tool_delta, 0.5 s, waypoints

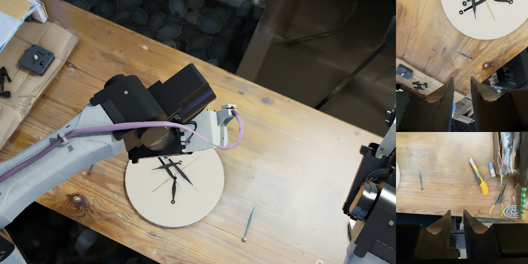R 236 787 190, 18 87 45, 93 0 -36, 16. L -91 908 319, 8 97 21, 10 20 -97, 20. Camera 1111, 0 94 35, 100 0 0

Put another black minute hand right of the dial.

R500499503502499498501 L565550598481495574499
